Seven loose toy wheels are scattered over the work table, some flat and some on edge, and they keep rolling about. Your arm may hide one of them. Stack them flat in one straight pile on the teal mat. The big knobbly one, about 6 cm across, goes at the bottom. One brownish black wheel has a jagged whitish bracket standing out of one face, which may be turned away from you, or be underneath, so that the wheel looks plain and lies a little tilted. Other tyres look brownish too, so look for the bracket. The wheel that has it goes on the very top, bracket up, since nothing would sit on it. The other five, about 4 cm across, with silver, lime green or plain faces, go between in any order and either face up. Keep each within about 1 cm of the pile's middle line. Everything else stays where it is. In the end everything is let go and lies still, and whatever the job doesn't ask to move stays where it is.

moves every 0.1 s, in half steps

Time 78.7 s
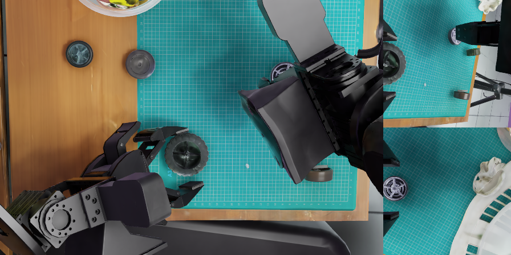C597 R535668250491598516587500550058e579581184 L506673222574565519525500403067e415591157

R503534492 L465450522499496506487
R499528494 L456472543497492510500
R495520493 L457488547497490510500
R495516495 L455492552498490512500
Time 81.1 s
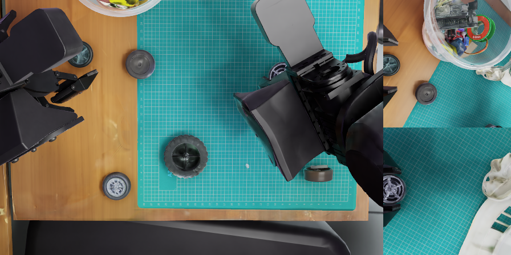C597 R535676248492598515587500550039e578580185 L470669255543587525549500413055e412582174

R506500501 L499498504
L501496504
L501496504
L501496504
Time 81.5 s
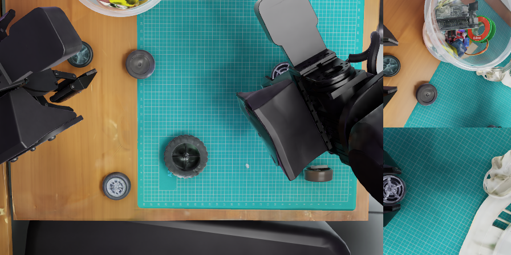C597 R536676248492598515587500550039e578580185 L469668256543587525549500413055e413582175

hold
hold
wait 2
R500482500
R500464500
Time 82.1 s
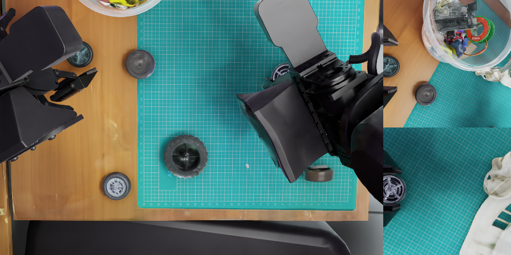C597 R536675248492599515587499550039e579579185 L470668256543587525549500413055e413582175

R478458487
R456460470
R447468461
R441480458
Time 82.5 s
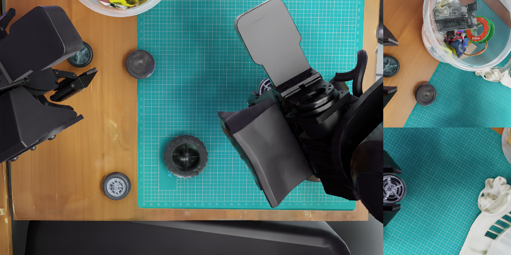C597 R530667243493598516587498550039e579582182 L469668256543587525549500413055e413582175

R439490456
R434496451e486516484
R434500451e487512488
R444502454
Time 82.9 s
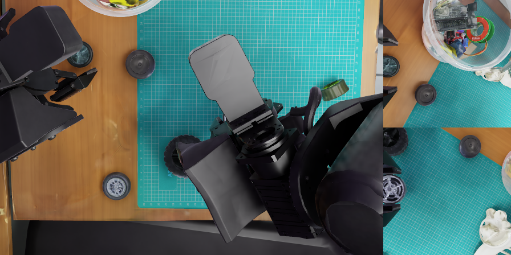C597 R518666235493598516587499549039e576585179 L469668256543587525549500413055e413582175

R446504454
R456502466
R467502475e496502499
R470502480e499498504
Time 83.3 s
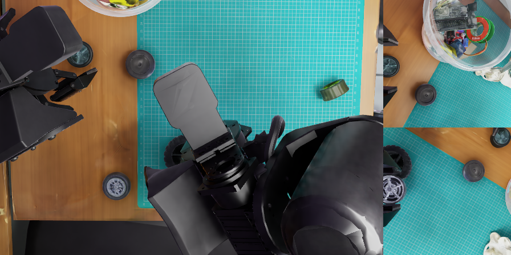C597 R510666228491598515587500549039e573588176 L469668256543587525549500413055e413582175

R475504478
R480502483
R478500483
R480502485
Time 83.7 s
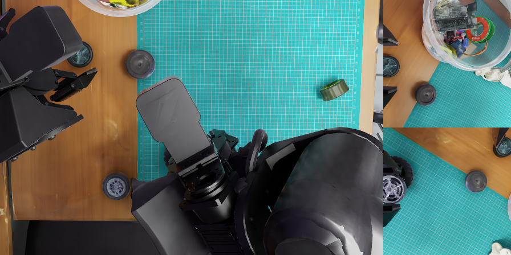C597 R507667226492598516587499550039e572588176 L469668256543587525549500413055e413582175

R482502485e501496506
R483502488e503494508
R491502493
R491502493
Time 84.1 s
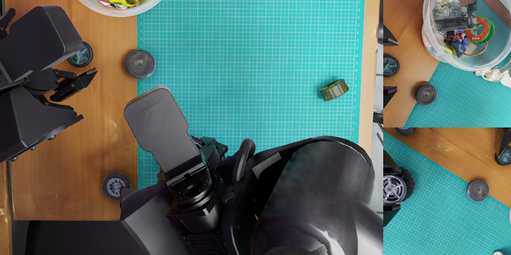C597 R504667223492598516587499550039e572588176 L469668256543587525549500413055e413582175

R493500495
R493500495
R496500497
R496500497
R496500497
R496500497
R496500497
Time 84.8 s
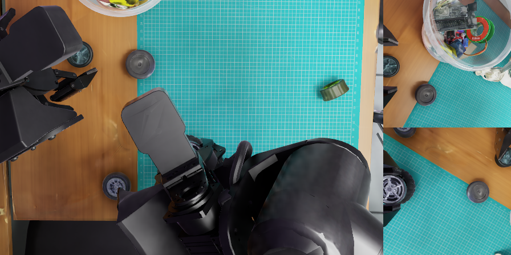C597 R504667223492598515587499550039e571588176 L469668256543587525549500413055e413582175

hold
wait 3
R500506500
R498512500
R500516500
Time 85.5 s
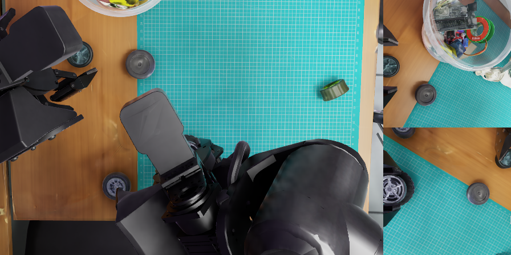C597 R503668223491598515587500550039e571588176 L469668256543587525549500413055e413582175

R500516500
R502510500500500500515
R502502500500500500515
R502500502500500500512
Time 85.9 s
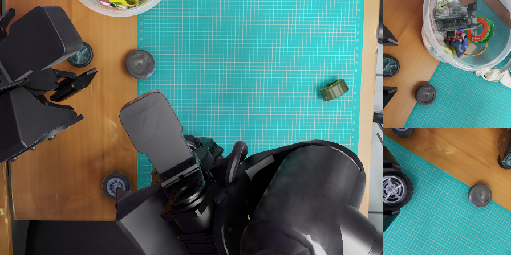C597 R503670222491598515587500550050e570588176 L469668256543587525549500413055e413582175

hold
R504500503
R504500503
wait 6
R502484498 L500512500
R502468498 L502526498
